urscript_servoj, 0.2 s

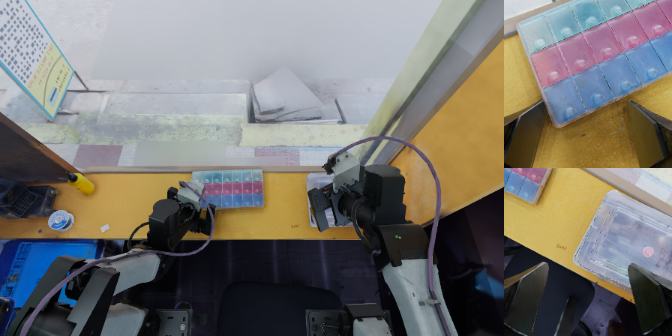R joints 3 58 49 -36 -18 -17, 272 -194 181, 65 34 -68, 46 -89 0, 87. L joints -16 87 15 41 6 4, 310 143 26, 79 -34 -51, -40 -92 0, 87. Camera 33 -19 844, 44 1 -90, 0 -100 -1
servoj([0.0531, 1.0159, 0.8484, -0.6324, -0.3098, -0.3023]) # right
rq_move(0) # right
servoj([-0.2826, 1.5207, 0.2577, 0.7164, 0.1103, 0.0732]) # left
rq_move(1) # left

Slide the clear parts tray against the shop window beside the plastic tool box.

servoj([-0.4401, 1.5748, 0.3355, 0.7250, -0.0603, -0.0321]) # left
